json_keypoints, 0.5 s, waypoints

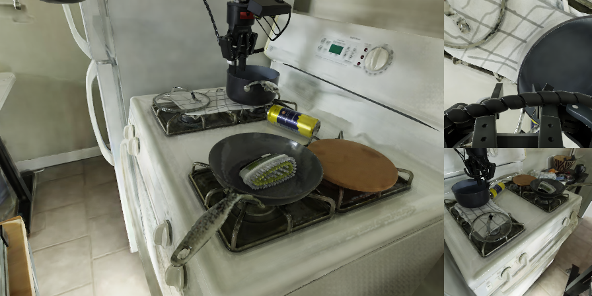R 717 222 153, 0 0 -100, 98 22 0, 39. Camera 234 -362 354, 51 68 -53, 81 -58 4
{"arm": {"points": [716.7, 221.3, 272.7, 688.4, 215.4, 152.6, 745.6, 228.0, 152.8]}}

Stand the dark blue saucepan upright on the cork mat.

{"arm": {"points": [716.6, 220.4, 225.0, 688.5, 214.5, 104.9, 745.4, 227.0, 105.1]}}
